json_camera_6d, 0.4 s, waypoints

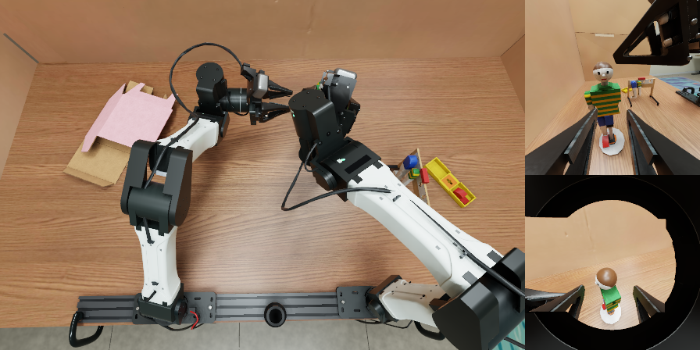R 145 -171 612, 29 -72 63, 95 30 -9, 70. L 60 -177 683, 100 2 -2, -3 96 -28, 41. Camera 784, 0 -35 -94
{"right": {"position": [0.145, -0.171, 0.612], "rotation": [0.124, -0.623, -0.773, 0.950, 0.299, -0.088], "gripper": 0.070}, "left": {"position": [0.060, -0.177, 0.683], "rotation": [-0.015, -0.276, -0.961, -0.025, 0.961, -0.276], "gripper": 0.041}}

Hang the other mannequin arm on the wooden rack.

{"right": {"position": [0.138, -0.171, 0.630], "rotation": [0.099, -0.607, -0.788, 0.941, 0.314, -0.124], "gripper": 0.070}, "left": {"position": [0.052, -0.185, 0.701], "rotation": [-0.014, -0.332, -0.943, -0.035, 0.943, -0.332], "gripper": 0.042}}
